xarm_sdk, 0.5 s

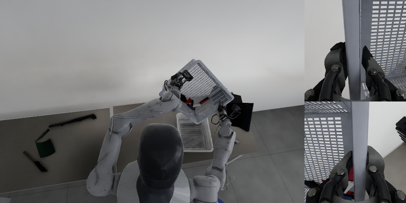R 638 -476 288, 100 5 1, 4 -69 -73, 12. L 669 -123 530, 96 -21 -19, -29 -74 -61, 15. Camera -101 22 1428, 53 2 -85, 7 -100 2
right.set_servo_cartesian([638.0, -476.5, 288.2, -89.4, -43.4, -87.8])
right.set_gripper_position(88)
left.set_servo_cartesian([669.3, -122.9, 530.1, -107.7, -50.4, -88.6])
left.set_gripper_position(102)

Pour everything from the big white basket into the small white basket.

right.set_servo_cartesian([604.2, -491.1, 298.5, -76.5, -41.4, -102.5])
right.set_gripper_position(0)
left.set_servo_cartesian([630.5, -146.2, 552.2, -93.2, -48.0, -106.0])
left.set_gripper_position(0)
